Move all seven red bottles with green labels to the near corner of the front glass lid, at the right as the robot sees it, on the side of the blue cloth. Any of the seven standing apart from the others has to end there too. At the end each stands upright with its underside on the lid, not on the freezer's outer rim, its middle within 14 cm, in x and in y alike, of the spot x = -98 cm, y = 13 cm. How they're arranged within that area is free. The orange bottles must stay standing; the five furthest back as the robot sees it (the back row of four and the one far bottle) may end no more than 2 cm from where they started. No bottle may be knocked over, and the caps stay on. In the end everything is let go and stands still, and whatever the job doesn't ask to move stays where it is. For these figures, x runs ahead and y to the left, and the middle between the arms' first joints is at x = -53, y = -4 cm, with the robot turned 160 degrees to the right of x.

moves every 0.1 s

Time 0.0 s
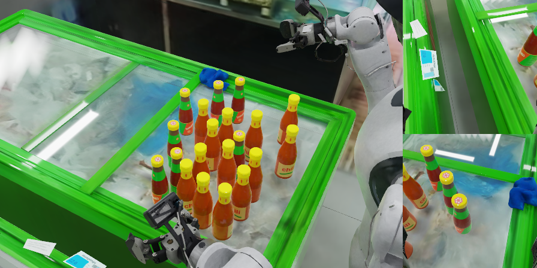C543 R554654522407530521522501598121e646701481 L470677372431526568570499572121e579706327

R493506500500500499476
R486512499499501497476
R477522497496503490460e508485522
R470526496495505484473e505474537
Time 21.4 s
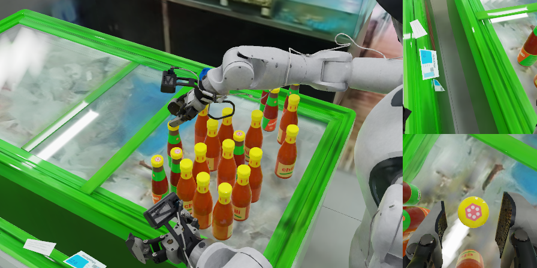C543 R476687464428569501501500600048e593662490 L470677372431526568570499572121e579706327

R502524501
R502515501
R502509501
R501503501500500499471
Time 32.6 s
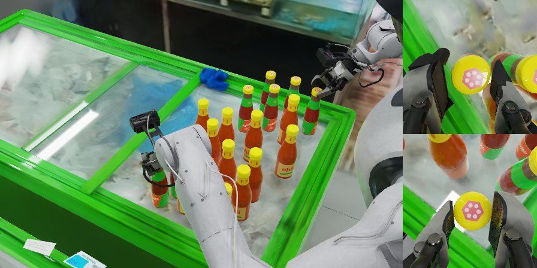C543 R589692504429570490486500599034e705630481 L468693430468576557587499549036e522667326

R500500500500500500516 L499492501
R500500500500500500516 L498485502
R500492500500500500513 L489476514
R500483500 L481471525501501500490
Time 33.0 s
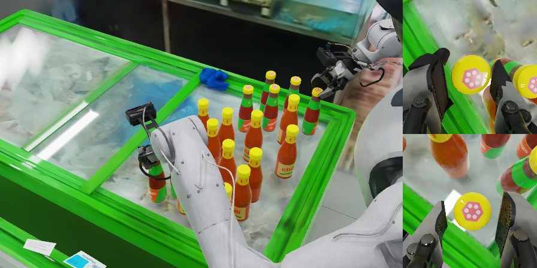C543 R590691503430571490486501599048e705630481 L465687433469576557587499549036e520663331

R498464506 L488460537501504501490
R497450510 L498455543500506500490
R495452527502503503500 L514449547500508500490
R493460537502506504500 L523449544501508500490
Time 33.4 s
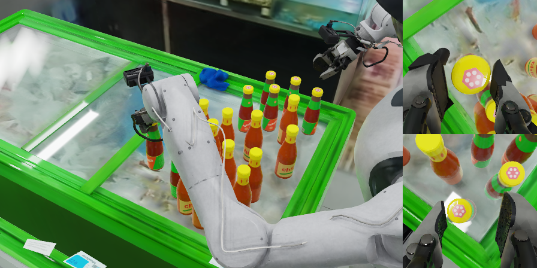C543 R589675510429570492489501599048e705630481 L467669449474576560591498542036e516653347

R492473543502514504500 L532450541501510501490e497465530
R491481545502519506500 L536452538500510501490e499463527
R491489546501520507500 L539454535499510501490
R491493550501521506500 L543456534500510501490
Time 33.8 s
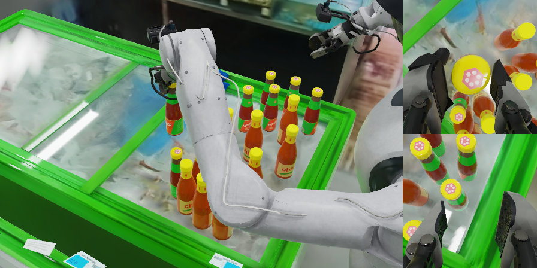C543 R585668530424564514517499599048e703630485 L482651464482576563596498529036e517640359

R490496556501520505500e488498516 L549462534500511501490
R489498560501518506500e483500521 L552466534500512500490
R489501560500513504500 L556474533500512500490e510473522
R489502556500508502500 L558480533500512500490e511475520
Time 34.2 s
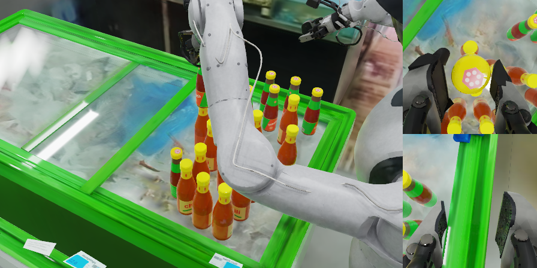C543 R582667554426559532539500592048e697631492 L504638478494575565599498512036e521631370

R491500541500503501500 L558494530500512502490
R493499526 L561504530500512501490
R496499513 L559523524499511500490
R498499504 L556537520500510500490
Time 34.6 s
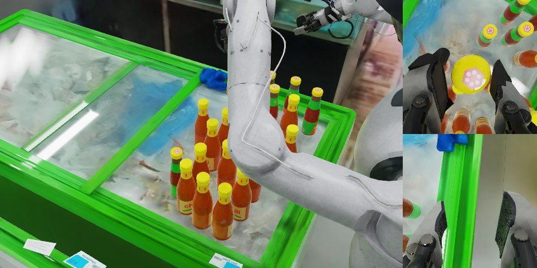C543 R580668563426559533541500591048e692634498 L527642489503575566600499497036e525631377

L546552512499507500490e500522501
L541559508499505500490e499524498
L534564503
L529567502
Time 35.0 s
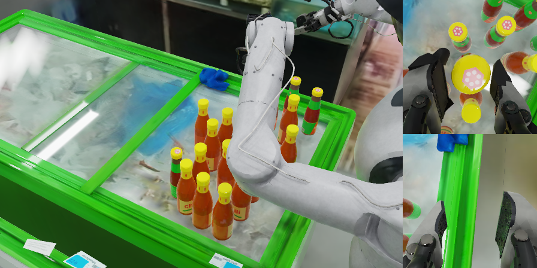C543 R580668563426559533540500591048e692634498 L542664493506575566600500492036e525642377

L524567500
L519567499
L511555499
L506544498
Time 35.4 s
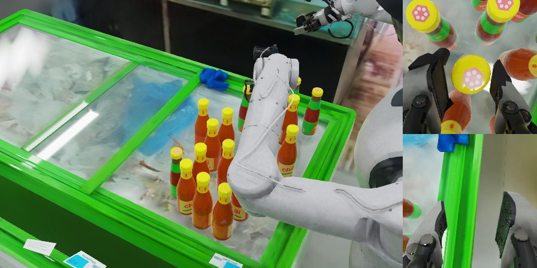C543 R580667563426559533540500592048e692634498 L548688493506575566600499491036e527653376

L502525499e505518498
L502516499e504514499
L502506500
L502501501
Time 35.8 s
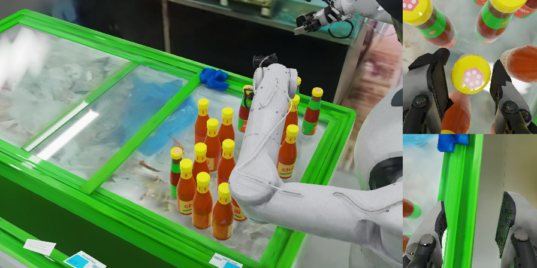C543 R580667563426559533540500592048e692634498 L548693493506575565600499491036e528657375

hold
hold
hold
L501501500500500499515
L501500500500500499515
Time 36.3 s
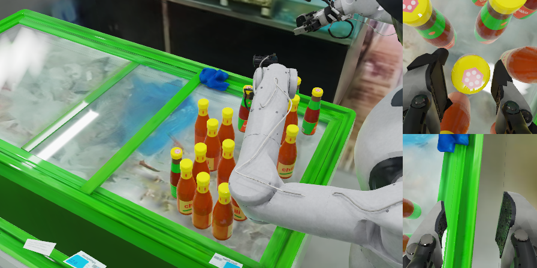C543 R580667563426559533540500592048e692634498 L548693493507575566600499491043e527657375

L501493500500500500511
L501487498
L498475489
L496469479
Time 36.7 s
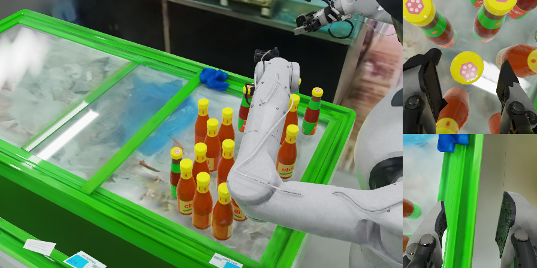C543 R580667563426559533540500592048e692634498 L548686490507575566600499491049e526655373

L477473472499499500500
L462479470499498500500
L449487465497494500500
L446492460496492500500
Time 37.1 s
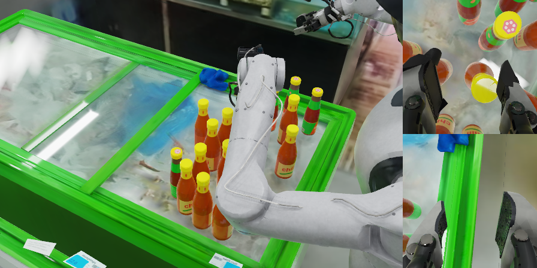C543 R580667563426559533540500592048e692634498 L533678477504577564600499496049e520652362

L446496458495491500500
L446498457495490499500
L446500457495490499500
L445501457494490500500
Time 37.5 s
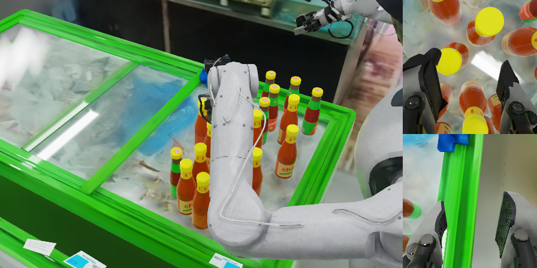C543 R580667563426559533540500592048e692634498 L511678460496581558600498509049e516650349

L446502457495490500500
L445502457496491499500
L448503457496493499500
L452503460497495499500e498489472
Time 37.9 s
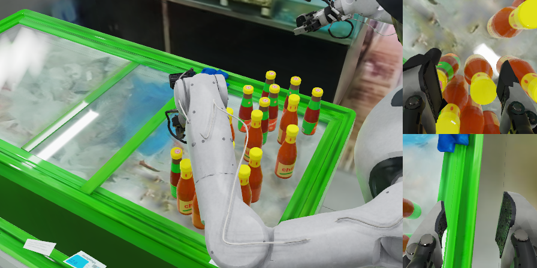C543 R580667563426559533540500592048e692634498 L490678444491584553598499519049e514648338

L466502471e499488478
L475503479
L490503490
L496503495
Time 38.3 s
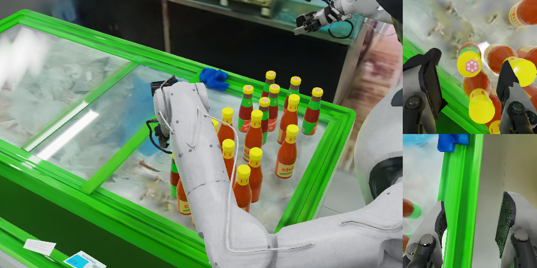C543 R580667563426559533540500592048e692634498 L482678437490585552598499521049e514645333

L500502498
L500502499
L500502499
L500502498
L500502499
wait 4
L500507500
L500514500
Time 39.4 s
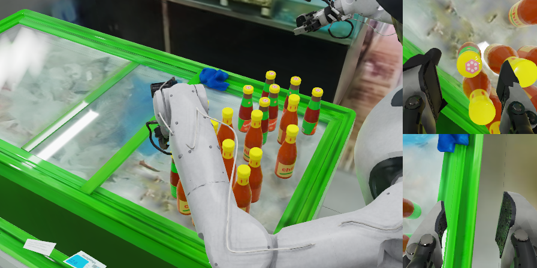C543 R580667563426559533540500592048e692634498 L482680437490585552598498521049e514646332

L500525499
L500531499
L500530499
L501524499
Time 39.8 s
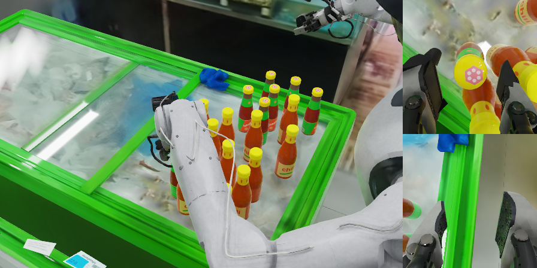C543 R580667563426559533540500592048e692634498 L481691437490585552598498521049e515649331

L500514499e500500496
L500507499e500497497
L499501499500500501471
L499498500501500501472
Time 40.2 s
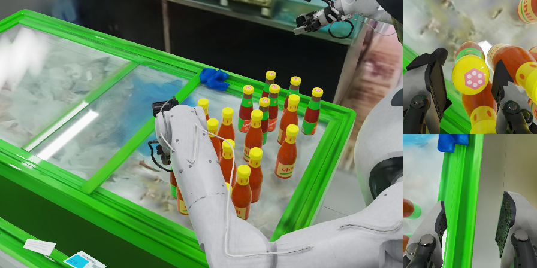C543 R580667563426559533540500592048e692634498 L481694437490585552598498521037e515649331

L500498500500500501482
L500498500500500500486
L500498501500500500486
L500499501500500500486
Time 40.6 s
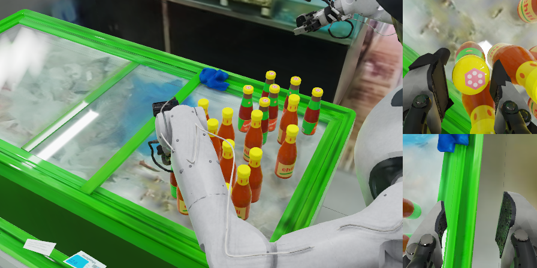C543 R580667563426559533540500592048e692634498 L482694437490585552598499521035e515649331

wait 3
L499490501
L498482503
L492463513
L488448521
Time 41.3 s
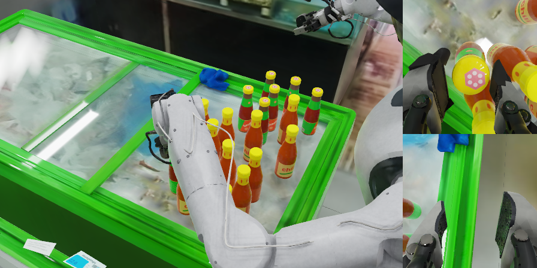C543 R580667563426559533540500592048e692634498 L480686439491586550598498521035e514645335

L492434527503501501490
L499429529502502501490
L512429527502503501490
L522429525502504501490
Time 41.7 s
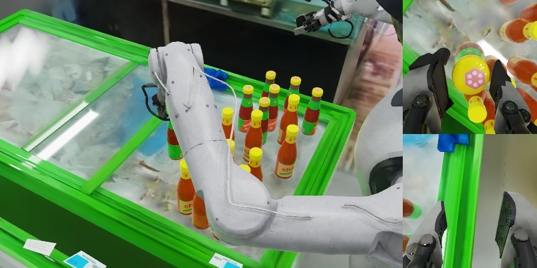C543 R580667563426559533540500592048e692634498 L482660449492586551598499518035e514633347

L535436521502505501490e506460518
L543441520502505501490e507460514
L553455517500506502490
L561467517500507501490
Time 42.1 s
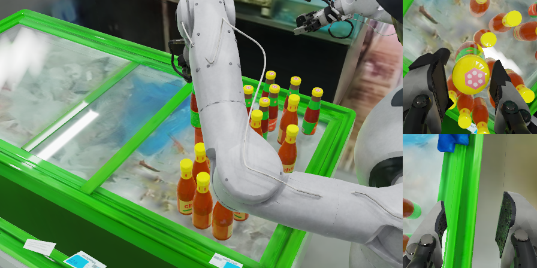C543 R580667563426559533540500592048e692634498 L500640456495585552599499511035e516620354

L568481518500508500490
L570488519501508501490e507483510
L571497521501508501490e509483513
L567502523500507501490
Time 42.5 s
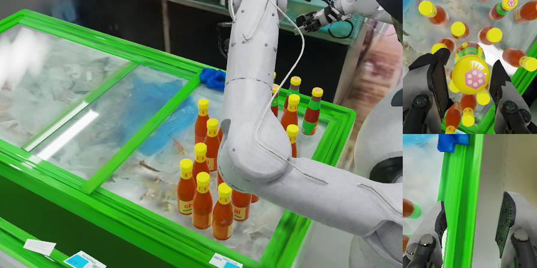C543 R580667563426559533540500592048e692634498 L528636464501585553600498501035e520615360

L567508524500508501490
L568511525500508501490
L567519519500507500490
L565525513500507500490e511495518
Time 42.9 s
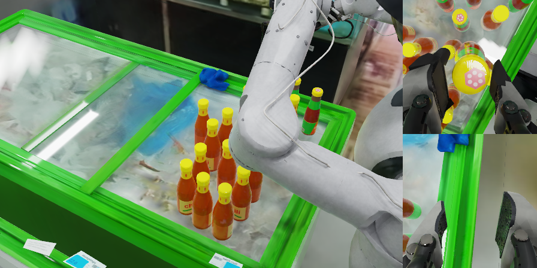C543 R580667563426559533540500592048e692634498 L556642473506585553600498492035e524614370

L556540501500507500490e504502509
L547550492500507501490
L533562493499505501490
L523568499
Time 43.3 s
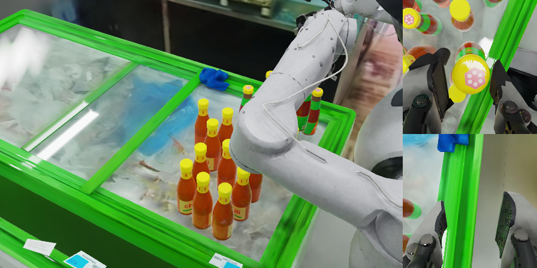C543 R580667563426559533540500592048e692634498 L572663472509585553599500484035e524620374

L513571502
L508571503
L504558502e499539504
L503545500e499534501
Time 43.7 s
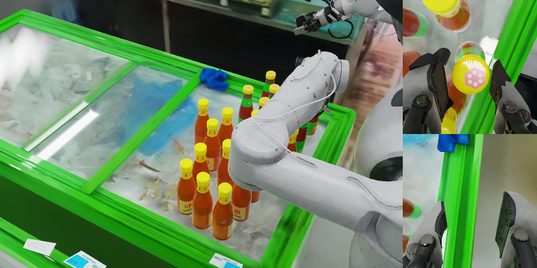C543 R580667563426559533540500592048e692634498 L575688474508585552599500484035e524632376

L503527500
L502516499
L501505501
hold
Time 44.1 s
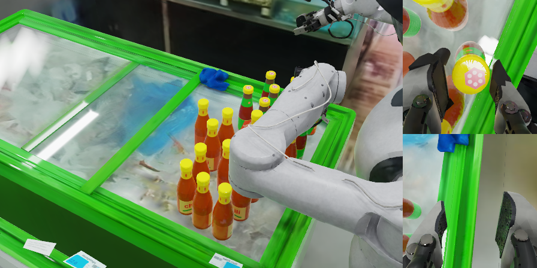C543 R580667563426559533540500592048e692634498 L575694473509585552599499484035e524637376

hold
hold
L500500501501500499515
L500500501501500499515
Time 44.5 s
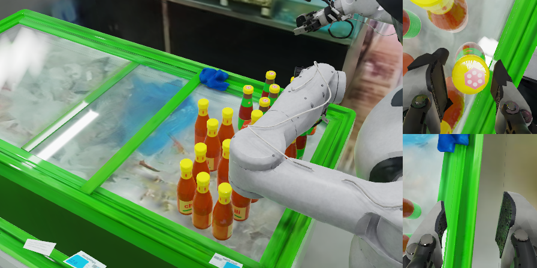C543 R580667563426559533540500592048e692634498 L575693474509585552599499484042e524637376

L500492499500500500512
L501485498
L501469490
L501459480
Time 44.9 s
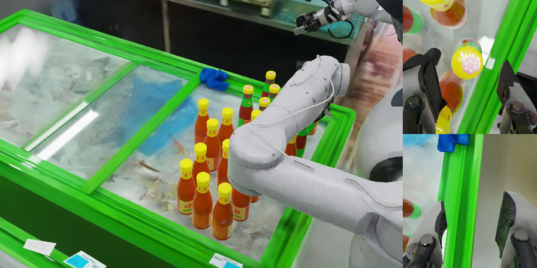C543 R580667563426559533540500592048e692634498 L576685471509585552599499484049e523634374

L496458469
L492465461
L491478468e488496472
L494487478e492500480
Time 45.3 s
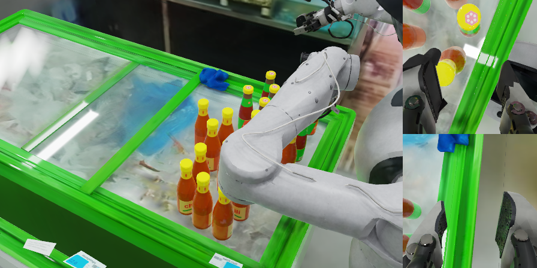C543 R580667563426559533540500592048e692634498 L573673458509585552599500484049e519628365

L497496489
L499500496
hold
hold
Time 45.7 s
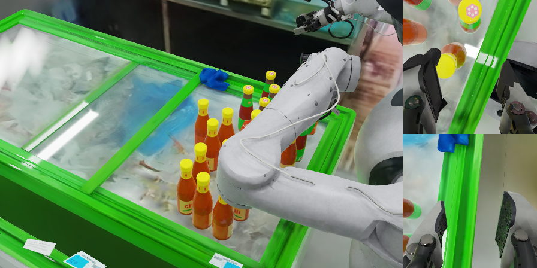C543 R580667563426559533540500592048e692634498 L573672457509585553599499484049e518629363

hold
hold
hold
hold
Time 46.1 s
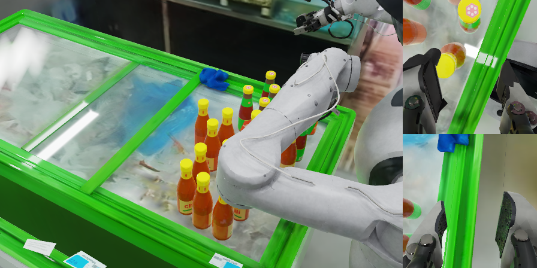C543 R580667563426559533540500592048e692634498 L573672457509585553599499484049e518629363

hold
hold
hold
hold
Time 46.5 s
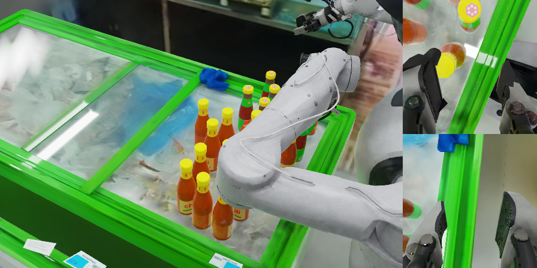C543 R580667563426559533540500592048e692634498 L573672456509585552599499484049e518629363

hold
hold
hold
hold
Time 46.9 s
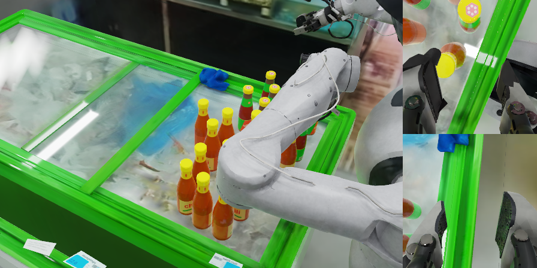C543 R580667563426559533540500592048e692634498 L573672456509585552599499484049e518629363

done
